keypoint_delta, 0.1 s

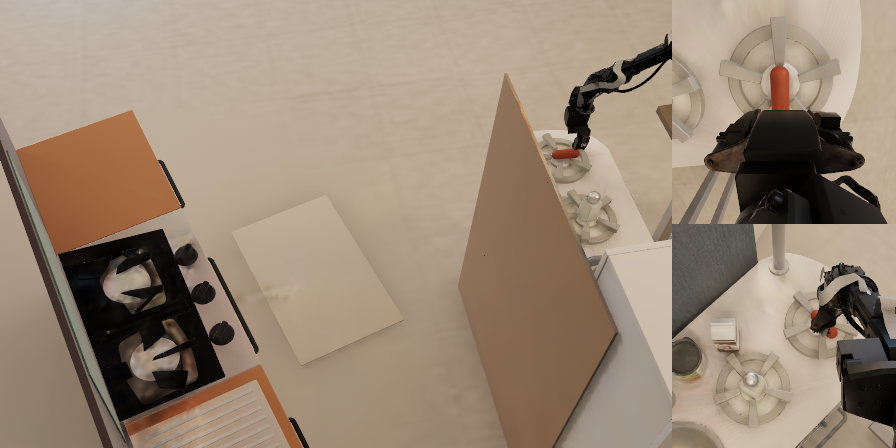R 536 1392 1259, 1 100 -1, -6 1 100, 48. Camera 1466, 0 81 59, 100 0 0

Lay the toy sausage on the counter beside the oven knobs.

R492502496501500503500500494
